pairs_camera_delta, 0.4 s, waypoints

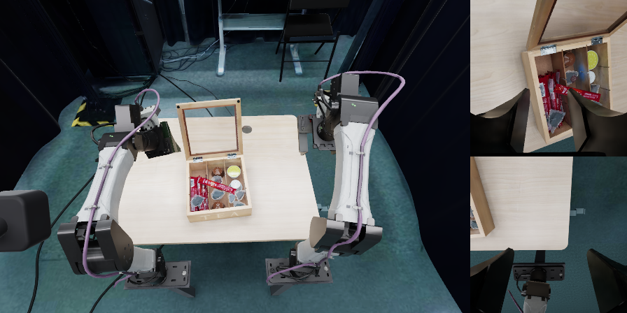R 241 -19 717, 1 15 99, 100 -2 -1, 86. L -214 -23 825, 34 -12 93, 92 -18 -35, 44. Camera 884, -1 -56 -83

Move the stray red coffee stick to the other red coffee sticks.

R: position x=+0 y=+0 z=+0 grip=+1 | L: position x=+47 y=+76 z=+3 rotation rx=-18.1 ry=-25.7 rz=-24.7 grip=-1
